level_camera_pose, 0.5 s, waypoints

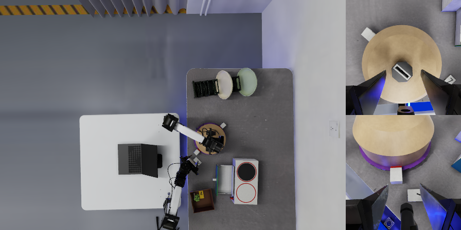R 123 1931 -307, 52 71 48, 68 -1 -73, 55. L 234 1860 -172, 25 97 -1, -3 0 -100, 62. Camera 2005, -1 100 0, 100 1 0
R531983173552571548568499427055 L559965207525597499497500400062

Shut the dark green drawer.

R536980160560573533549499413037 L558962207524597499497500400063
